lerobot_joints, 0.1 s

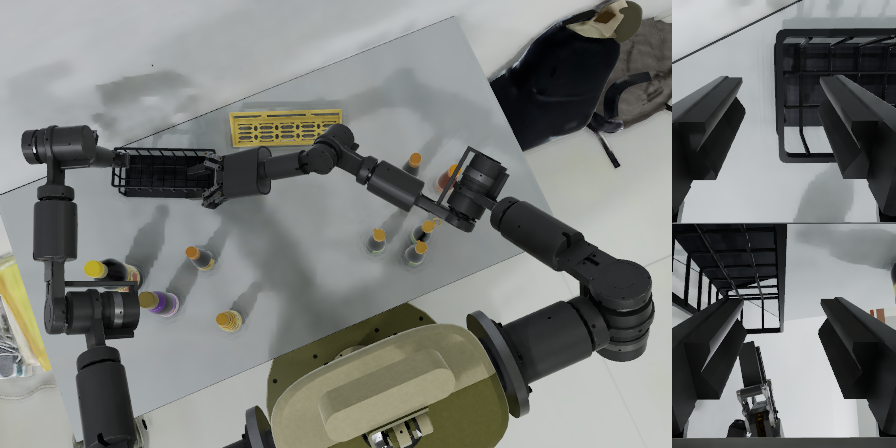R joints -41 105 50 -41 58 43 134, 552 180 131, 32 76 -57, -92 40 2, 42. L joints -158 -92 129 -27 -37 79 5, 670 332 128, 18 -10 -98, -41 -91 2, 42. Camera 121 34 1503, 17 -7 -98, -39 -92 0
{"right_j1.pos": -41.0, "right_j2.pos": 105.0, "right_j3.pos": 49.5, "right_j4.pos": -40.7, "right_j5.pos": 58.0, "right_j6.pos": 42.8, "right_j7.pos": 134.1, "right_grip.pos": 54, "left_j1.pos": -158.2, "left_j2.pos": -92.1, "left_j3.pos": 129.4, "left_j4.pos": -27.4, "left_j5.pos": -37.4, "left_j6.pos": 78.6, "left_j7.pos": 5.1, "left_grip.pos": 54}

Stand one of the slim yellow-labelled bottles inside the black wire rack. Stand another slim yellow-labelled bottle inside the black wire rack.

{"right_j1.pos": -40.5, "right_j2.pos": 103.6, "right_j3.pos": 48.3, "right_j4.pos": -44.6, "right_j5.pos": 56.7, "right_j6.pos": 44.8, "right_j7.pos": 138.1, "right_grip.pos": 56, "left_j1.pos": -158.4, "left_j2.pos": -91.2, "left_j3.pos": 129.3, "left_j4.pos": -30.3, "left_j5.pos": -37.4, "left_j6.pos": 80.9, "left_j7.pos": 4.1, "left_grip.pos": 56}
